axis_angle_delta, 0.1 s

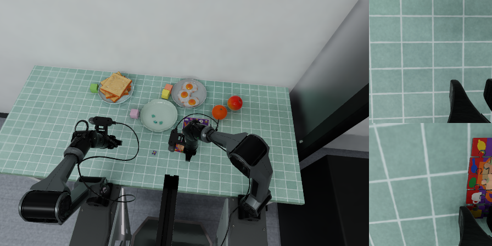R 213 -46 16, 0 0 -100, 99 -12 0, 23. L 194 300 81, 34 0 -94, -1 -100 0, 28. Camera -153 -37 979, 46 3 -89, 9 -100 2

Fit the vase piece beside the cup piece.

right position: 0.0 0.0 0.0; rotation: -0.88 0.07 0.46 0.1; gripper: 2.8
left position: 0.0 0.0 0.0; rotation: 0.63 -0.40 -0.67 0.1; gripper: 2.8
